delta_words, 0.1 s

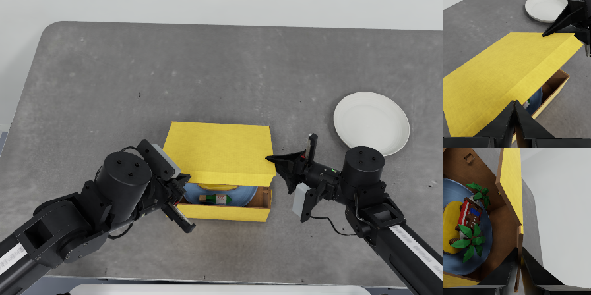R 104 667 305, -82 29 50, 3 -85 53, 2. L -63 600 236, 54 65 54, 68 3 -73, 0. Camera 848, 0 89 45, 100 0 0

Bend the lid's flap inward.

R close 2 L right 2 down 4 away 7 tipnear 2 cw 4 tipleft 1
